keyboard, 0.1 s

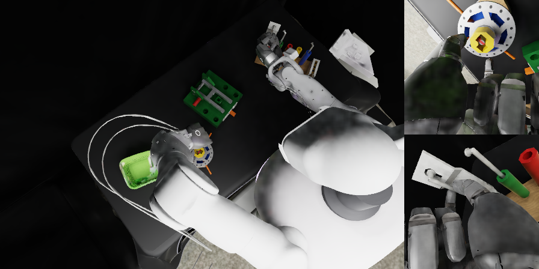R 276 1038 631, 30 6 95, 95 7 -30, 3, tips -37 -90 190, -36 -99 190, -22 -78 94, -2 -80 88, 17 -86 79. L -25 1036 146, -11 99 -13, 64 17 75, 51, tips -57 67 193, -56 129 193, -27 82 91, -7 83 86, 12 89 76. Camera 1208, -1 98 20, 100 1 0

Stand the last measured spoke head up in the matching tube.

R> s1 x3 L> z2
